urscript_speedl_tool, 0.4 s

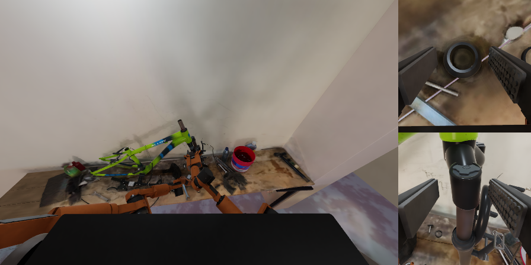R -45 637 523, -12 36 92, 95 -24 21, 56. L -69 1033 479, 23 88 41, 88 -1 -48, 59. Base. Camera 1054, 0 66 75, 100 -1 0

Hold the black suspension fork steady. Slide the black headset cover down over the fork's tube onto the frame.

speedl(in_tool([0.001, -0.002, 0.003, 0.01, 0.00, 0.00]), a=5) # right
rq_move(51) # right
speedl(in_tool([0.000, 0.003, 0.006, 0.00, 0.07, 0.02]), a=5) # left
rq_move(44) # left
set_base([0.000, 0.000, 0.000])
